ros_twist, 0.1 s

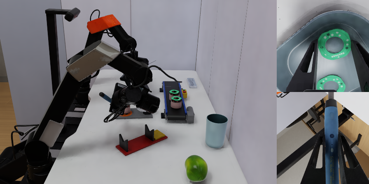R 223 -145 120, -43 74 -51, -18 -62 -76, 15. L 285 221 16, 14 25 -96, 88 -48 1, 40. Camera 354 -1099 573, -3 92 -40, 100 4 0

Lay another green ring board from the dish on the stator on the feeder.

right_twist: {linear: {x: 0.000, y: 0.000, z: 0.000}, angular: {x: 0.00, y: 0.00, z: 0.00}}
right_gripper: {position: 0.000}
left_twist: {linear: {x: 0.000, y: 0.000, z: 0.000}, angular: {x: 0.00, y: 0.00, z: 0.00}}
left_gripper: {position: 0.034}
